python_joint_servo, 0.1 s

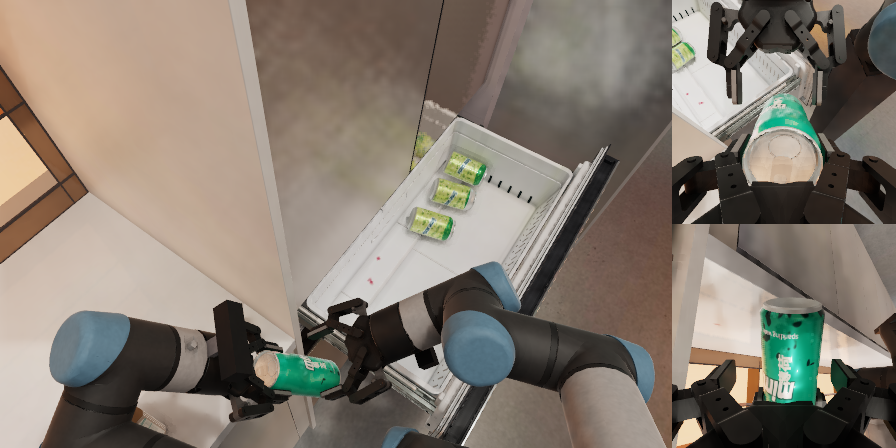R joints -218 -115 149 -83 -41 41, 292 -74 403, 14 85 -50, -99 16 0, 85. L joints -222 -101 141 -153 -121 50, 296 -9 433, -11 -60 -79, -99 16 1, 56. Camera 70 -8 1152, 50 -21 -84, -39 -92 0
right.servo_j([-3.813, -2.009, 2.598, -1.455, -0.718, 0.721])
right.gripper.move(0.085)
left.servo_j([-3.874, -1.759, 2.460, -2.664, -2.115, 0.876])
left.gripper.move(0.056)

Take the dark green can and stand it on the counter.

right.servo_j([-3.872, -2.041, 2.554, -1.331, -0.762, 0.656])
left.servo_j([-3.836, -1.816, 2.432, -2.569, -2.128, 0.917])
left.gripper.move(0.030)
